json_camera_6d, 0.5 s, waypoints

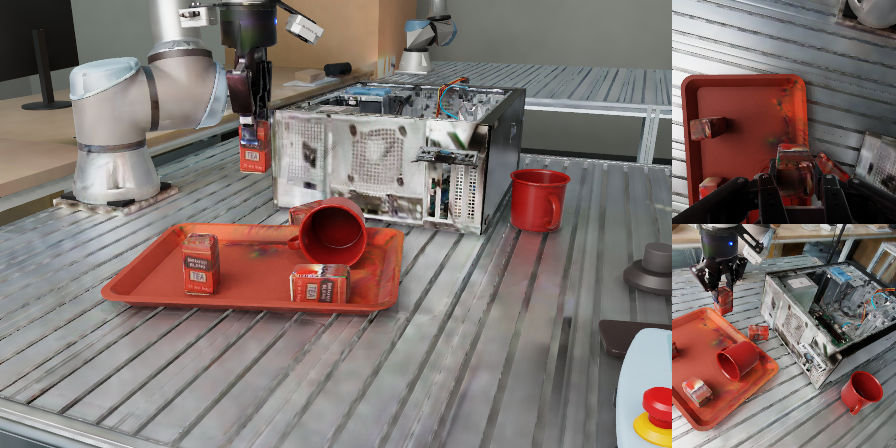R -114 -129 896, 1 94 34, 15 -34 93, 38. Camera 352, 0 -94 -34
{"arm": {"position": [-0.114, -0.129, 0.896], "rotation": [-0.989, -0.043, 0.140, 0.146, -0.339, 0.930], "gripper": 0.038}}

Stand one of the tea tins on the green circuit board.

{"arm": {"position": [0.056, -0.250, 0.973], "rotation": [-0.965, -0.081, 0.250, 0.262, -0.329, 0.907], "gripper": 0.000}}
